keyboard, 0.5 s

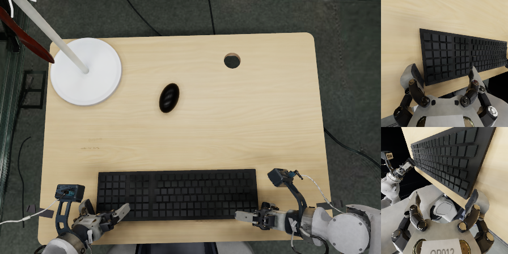R 135 817 -69, -77 63 11, 64 77 0, 113. L -217 838 -48, 35 76 55, 90 -43 2, 113. Camera 873, -1 98 19, 100 1 0

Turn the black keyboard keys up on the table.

R> d16 x3 L> a16 r2 s1 x3
